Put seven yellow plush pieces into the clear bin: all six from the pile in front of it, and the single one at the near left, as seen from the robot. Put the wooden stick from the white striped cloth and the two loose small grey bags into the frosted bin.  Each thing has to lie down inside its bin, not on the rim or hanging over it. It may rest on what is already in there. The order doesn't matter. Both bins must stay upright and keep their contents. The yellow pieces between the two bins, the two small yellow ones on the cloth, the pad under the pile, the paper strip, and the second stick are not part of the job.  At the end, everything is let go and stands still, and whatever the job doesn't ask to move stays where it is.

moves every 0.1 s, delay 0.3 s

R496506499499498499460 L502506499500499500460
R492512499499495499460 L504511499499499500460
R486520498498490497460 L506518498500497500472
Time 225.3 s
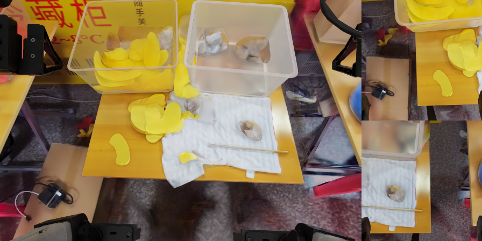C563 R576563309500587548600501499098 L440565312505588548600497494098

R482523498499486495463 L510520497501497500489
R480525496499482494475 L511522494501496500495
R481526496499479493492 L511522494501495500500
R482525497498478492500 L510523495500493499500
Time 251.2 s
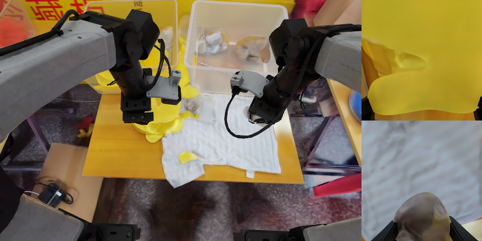C563 R547618317485599506548502588043 L480615319505600508505508400088

R496462537506500500500 L479447531514506502500
R496466538506500500500 L479458533512506503500
R496473539507500500500 L477473535509506504500
R496477540507500500500 L477481535507505504500
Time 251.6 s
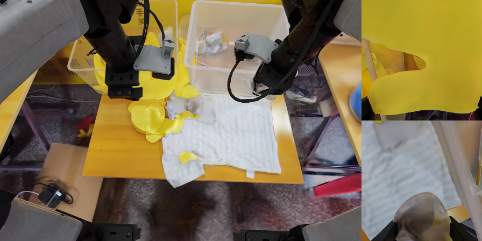C563 R546602328484598511548497588043 L477597327508597521499521402088

R496485539506500500500 L477486536506505504500
R496492540505500500500 L478489536506505503500
R497499537504500500500 L479495535504505503500
R497504535504500500500 L480499534504504503500
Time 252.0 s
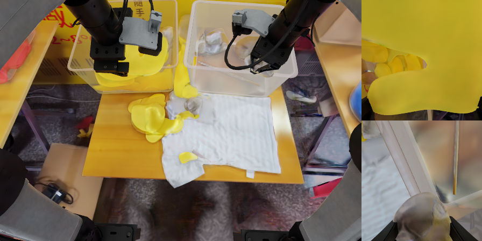C563 R545597340484598513548496588043 L471590339507596527495528404088

R496508531504500500500 L482505532502503502500
R496510529504500500500 L482508531501502502500
R497514526504500500500 L483511531
R497516525504500500500 L483514528500501501500
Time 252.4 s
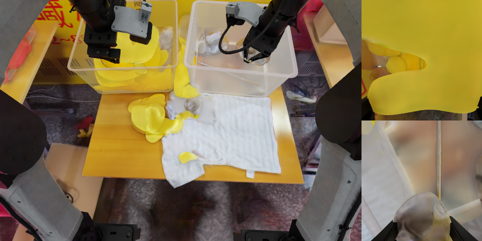C563 R544602352484598513548496588043 L465593351505596528491528405088

R497517524504500500500 L485517525500501501500
R497518522504500500500 L486518524500501500500
R498519520505500500500 L488521521500501500500
R498521517504500500500 L489522521500501500500
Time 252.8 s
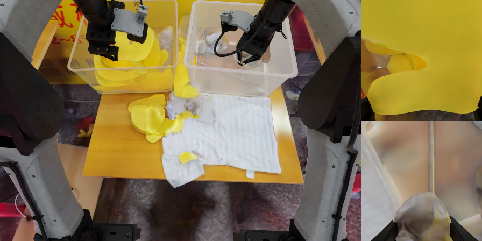C563 R544613359484598510548499588043 L461602360504597524490525404088

R498523510 L490522517500501500500
R499526505 L492518514501501500500
R499523503499500499500 L492513511501500500500
R499516502 L493509508
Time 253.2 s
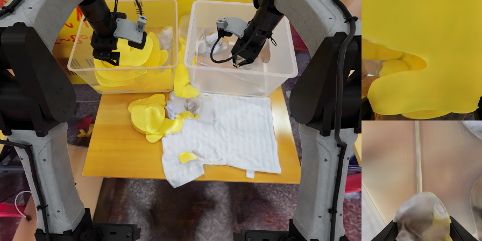C563 R543622365484598513548496588043 L458614366504598519489519402088

R499511503 L494508507501500500500
R500508503 L494506505
R500506502 L494505503500500501500
R500505502500500500500 L494504502
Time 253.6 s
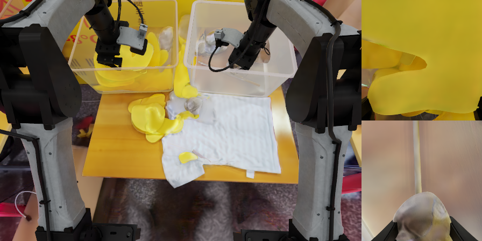C563 R543631366484598511548498588043 L457621368504598517488517402088

R500505502 L494505501
R499505503 L494504501
R499499504 L494502500
R499497504 L494502499499499501500
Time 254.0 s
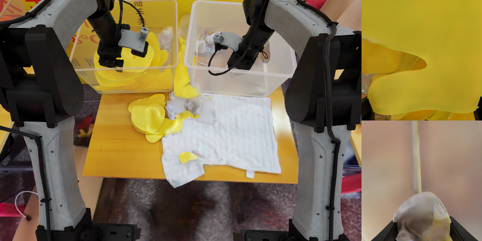C563 R543635365484598510548499588043 L457624369504599516488516402088

R499498503 L494501500
R498498502502500500522 L494500501500499500514
R498497502502500500522 L494497501501499500510
R499496502502500499512 L494495501501499500506
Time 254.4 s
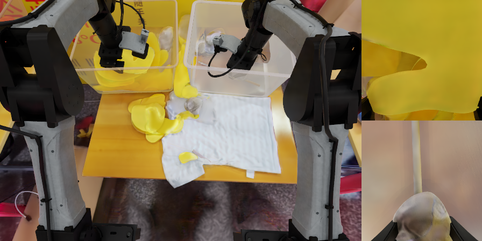C563 R543636366484598509547499588043 L457626369504599516488516402088

R499495502 L494495501
R500495502 L494496501
R500495502 L494496501
R500495502 L495495501
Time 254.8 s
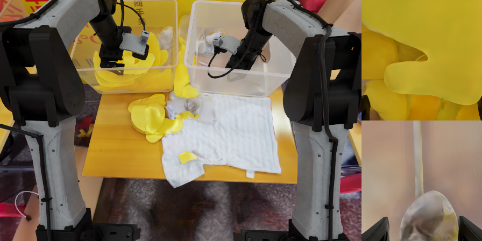C563 R543637366484598510547499588063 L457627369504599515488515402097

R500495502 L496496501
R500494502 L498496501
R500494502 L499496501
R500494502 L499496501
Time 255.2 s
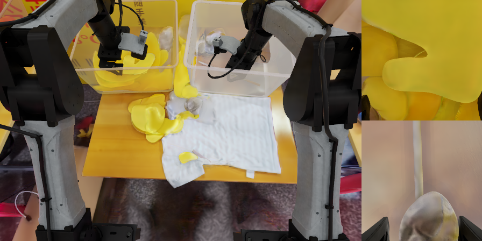C563 R543637366484598510547499588063 L456627369504599515489515402097

R500494502 L499496501
R500494502 L500496501
R500495501 L500496501
R499494501 L500496501
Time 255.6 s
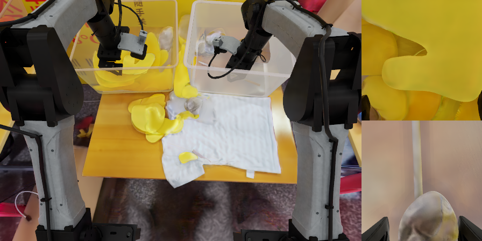C563 R543638366485598510547499588063 L456627369504599515489515402097

R499495501 L500496501
R499495501 L500497501
R500495501 L500497501
R500495501 L500497501
R500497501 L500497500
L500498501
hold
